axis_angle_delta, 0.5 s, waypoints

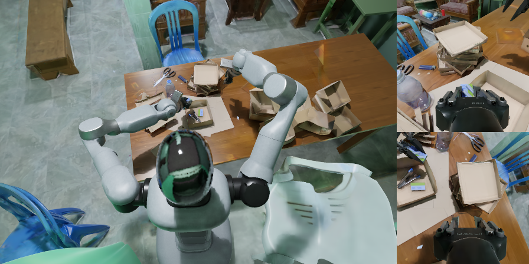R 697 -220 220, 40 15 -90, 90 -22 37, 38. L 633 -8 121, 64 -39 -66, -58 -81 -8, 27. Camera -172 -22 1254, 46 -2 -89, -4 -100 0

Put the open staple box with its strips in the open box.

right position: 0.0 0.0 0.0; rotation: 0.93 -0.06 -0.35 0.1; gripper: 3.9
left position: -2.2 -8.4 -5.9; rotation: -0.60 0.80 -0.04 1.0; gripper: 1.7
